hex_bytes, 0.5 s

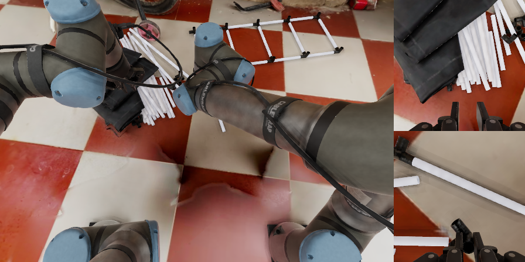R 26 680 450, 0 100 -1, 64 -1 -77, 15. L -212 506 379, -2 98 21, 97 -3 26, 23. Camera 760, 0 91 41, 100 0 0

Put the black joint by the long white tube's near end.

64AC1E9AC800800800FF283DBF7D2E87365565DBB5
